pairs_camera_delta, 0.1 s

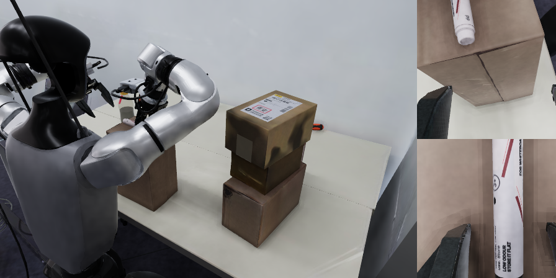R -163 -36 781, -35 68 64, 53 -42 74, 39. L -289 -82 816, 63 78 -3, -66 52 -54, 55. Camera 595, 1 -86 -51

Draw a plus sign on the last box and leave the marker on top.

R: position x=+0 y=+0 z=+0 rotation rx=+0.1 ry=+0.0 rz=+0.0 grip=+1 | L: position x=+0 y=+0 z=+0 rotation rx=+0.0 ry=+0.0 rz=+0.1 grip=-1
